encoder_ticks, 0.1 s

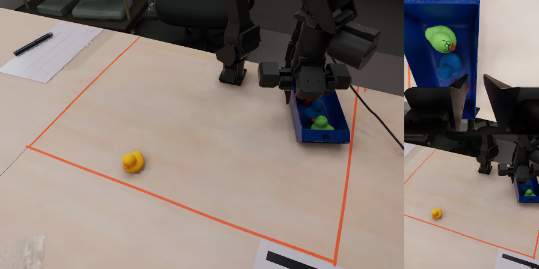R joints 62 76 43 -57 0 47, 89 171 44, -1 0 -100, 26 -97 0, 28. Camera 614 130 500, -60 -22 -77, -32 95 -2
2753,2915,2538,1398,2043,2582,28

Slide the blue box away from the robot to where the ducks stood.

2753,2917,2534,1404,2043,2582,0
